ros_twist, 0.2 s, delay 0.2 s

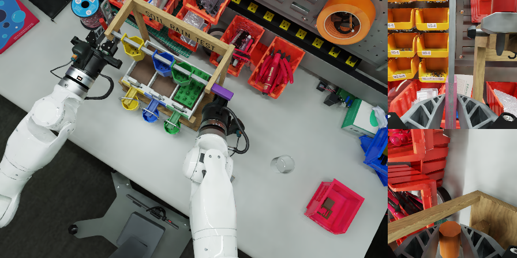R 745 -47 121, 78 23 -58, -60 2 -80, 21. L 751 283 219, 100 -3 0, -3 -100 0, 10. Camera 488 -102 921, 16 8 -98, 47 -88 0

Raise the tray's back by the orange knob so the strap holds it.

right_twist: {linear: {x: -0.025, y: 0.000, z: 0.059}, angular: {x: -0.03, y: -0.61, z: -0.01}}
right_gripper: {position: 0.018}
left_twist: {linear: {x: 0.000, y: 0.000, z: 0.000}, angular: {x: 0.00, y: 0.00, z: 0.00}}
left_gripper: {position: 0.000}
